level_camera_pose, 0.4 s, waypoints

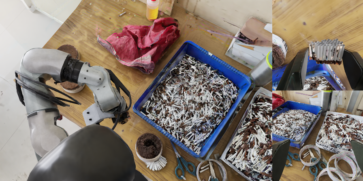R 205 538 -102, 29 26 92, 95 1 -30, 82. L -58 690 179, 11 99 4, -38 0 92, 45. Camera 756, -2 94 34, 100 2 0
R551635224529526592595501470082 L486672295511599504462500592045

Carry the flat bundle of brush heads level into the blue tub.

R551634224529526592595500470082 L490659295511599505458500591035
